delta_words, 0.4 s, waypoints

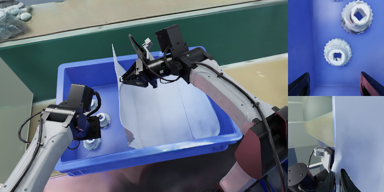R -60 524 374, -90 44 -2, 44 89 6, 9. L -198 660 254, -11 96 25, 98 7 17, 63. Camera 788, 0 86 51, 100 0 0

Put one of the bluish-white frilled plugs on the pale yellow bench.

R right 0 tipaway 0 close 9 L left 2 down 26 near 2 tipnear 1 tipleft 1 close 1
